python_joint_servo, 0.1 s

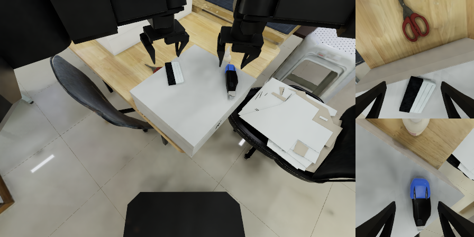R joints -85 26 95 -90 -108 -72 68, 596 -134 144, -3 0 -100, -16 -99 0, 61. L joints 81 -10 -89 68 106 84 -67, 643 66 133, -2 2 -100, 43 -90 -2, 81. Torso joints 100. Base. Camera 218 26 473, 50 0 -87, 0 -100 -1
right.servo_j([-1.478, 0.451, 1.655, -1.565, -1.879, -1.261, 1.186])
right.gripper.move(0.061)
left.servo_j([1.415, -0.171, -1.555, 1.193, 1.846, 1.464, -1.166])
left.gripper.move(0.081)
torso.move(0.100)
base.move(0.000, 0.000, 0.000)

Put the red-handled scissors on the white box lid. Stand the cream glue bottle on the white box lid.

right.servo_j([-1.480, 0.418, 1.645, -1.474, -1.884, -1.283, 1.190])
right.gripper.move(0.070)
left.servo_j([1.415, -0.144, -1.530, 1.036, 1.846, 1.465, -1.164])
left.gripper.move(0.093)
base.move(0.000, 0.000, 0.001)
